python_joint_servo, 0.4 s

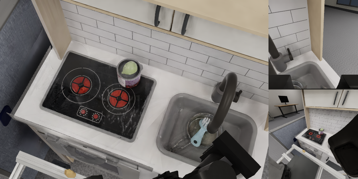R joints -51 109 51 36 -22 -5, 353 -343 76, 84 -44 -33, -48 -88 -5, 27. Camera 109 -189 842, 37 14 -92, 35 -94 0
arm.servo_j([-0.893, 1.894, 0.895, 0.632, -0.384, -0.089])
arm.gripper.move(0.027)

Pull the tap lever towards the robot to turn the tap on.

arm.servo_j([-0.929, 2.120, 1.196, 0.533, -0.700, -0.107])
